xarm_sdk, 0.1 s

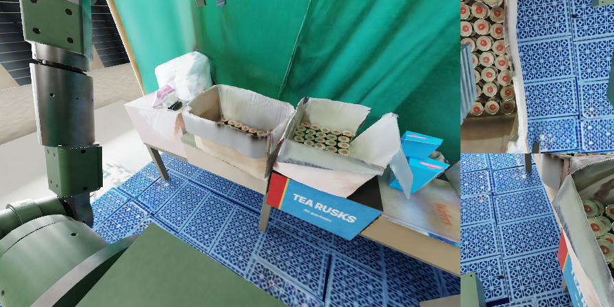R 478 -191 485, 23 80 -55, 96 -28 0, 86. L 539 285 622, 3 -14 -99, -98 19 -5, 58. Base. Head 29 40. Camera 131 30 583, 67 37 -65, 46 -89 -3
right.set_servo_cartesian([477.8, -191.5, 484.6, -179.9, -56.6, 73.6])
right.set_gripper_position(849)
left.set_servo_cartesian([539.4, 285.0, 622.1, -177.0, -7.5, -101.5])
left.set_gripper_position(569)
base.move(0.0, 0.0, 0.0)
head.move(28.6, 40.0)

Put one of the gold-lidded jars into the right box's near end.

right.set_servo_cartesian([477.9, -191.8, 484.4, -179.9, -56.6, 73.6])
left.set_servo_cartesian([539.3, 285.0, 622.3, -176.9, -7.5, -101.5])
left.set_gripper_position(552)
base.move(8.2, -6.2, 0.0)
